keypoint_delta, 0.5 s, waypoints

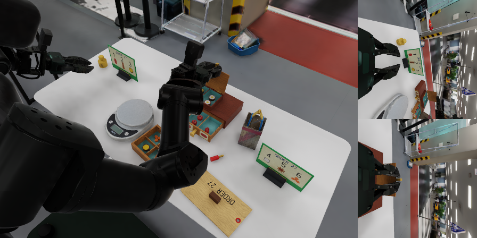R 142 635 799, 61 31 73, 77 0 -64, 16. L -378 700 887, 75 47 47, 54 0 -84, 29. Camera 805, 0 76 65, 100 0 0

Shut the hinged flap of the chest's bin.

R500500500511500491490500508 L500500500502500496498500504
